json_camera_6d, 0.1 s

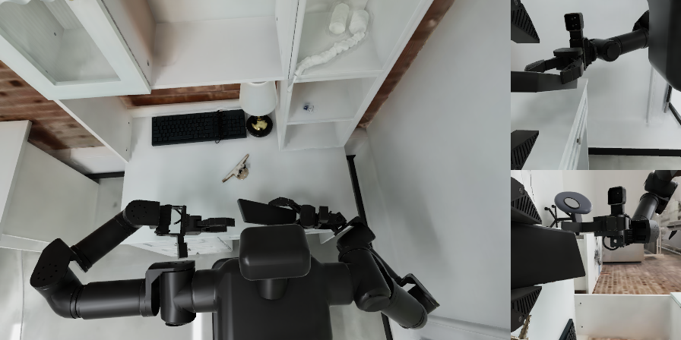R 49 168 1078, -99 -5 11, 9 -92 38, 76. L -80 202 1034, 93 6 35, -35 36 86, 100. Camera 1199, -2 -36 -93
{"right": {"position": [0.049, 0.168, 1.078], "rotation": [-0.083, -0.391, -0.916, 0.090, -0.919, 0.384], "gripper": 0.076}, "left": {"position": [-0.080, 0.202, 1.034], "rotation": [0.071, 0.931, -0.358, -0.352, 0.359, 0.864], "gripper": 0.100}}

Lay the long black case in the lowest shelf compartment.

{"right": {"position": [0.074, 0.152, 1.093], "rotation": [-0.109, -0.433, -0.895, 0.238, -0.885, 0.400], "gripper": 0.058}, "left": {"position": [-0.080, 0.204, 1.035], "rotation": [0.067, 0.931, -0.358, -0.360, 0.358, 0.862], "gripper": 0.100}}
